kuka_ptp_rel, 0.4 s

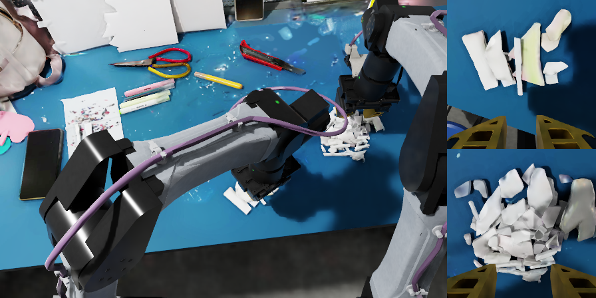R joints -3 121 97 -67 0 -5, 402 -253 70, -1 0 -100, 3 -100 0, 36. L joints -50 113 86 -63 0 -85, 235 -53 77, 0 0 -100, 57 -82 0, 18. Camera 0 -5 719, 44 4 -90, 2 -100 -3

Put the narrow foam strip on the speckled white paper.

R: PTP_REL {A1 -0.01, A2 0.02, A3 0.02, A4 0.05, A5 0.00, A6 -0.01}
R: GRIP(36.3)
L: PTP_REL {A1 -0.04, A2 0.53, A3 -1.29, A4 1.92, A5 -0.23, A6 -0.14}
L: GRIP(17.7)
